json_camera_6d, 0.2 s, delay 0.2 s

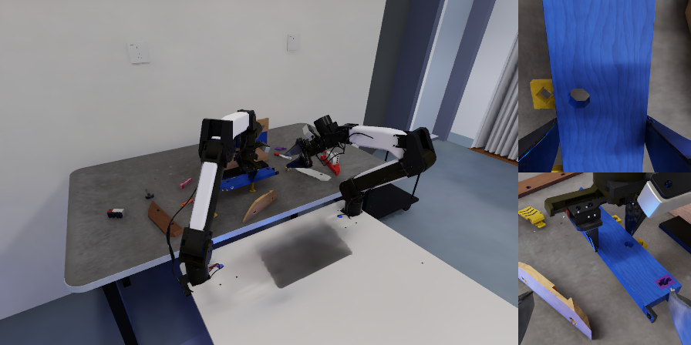R 110 -47 1086, -87 42 25, 2 -50 87, 87. L -44 17 1144, 0 87 49, 49 42 -76, 54. Camera 666, 0 -87 -49
{"right": {"position": [0.110, -0.047, 1.086], "rotation": [-0.487, -0.763, -0.426, 0.017, -0.496, 0.868], "gripper": 0.087}, "left": {"position": [-0.044, 0.017, 1.144], "rotation": [0.874, -0.238, 0.423, 0.485, 0.423, -0.765], "gripper": 0.054}}

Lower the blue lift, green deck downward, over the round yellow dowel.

{"right": {"position": [0.110, -0.047, 1.086], "rotation": [-0.487, -0.762, -0.426, 0.015, -0.496, 0.868], "gripper": 0.088}, "left": {"position": [-0.031, 0.023, 1.124], "rotation": [0.877, -0.221, 0.426, 0.480, 0.425, -0.767], "gripper": 0.013}}
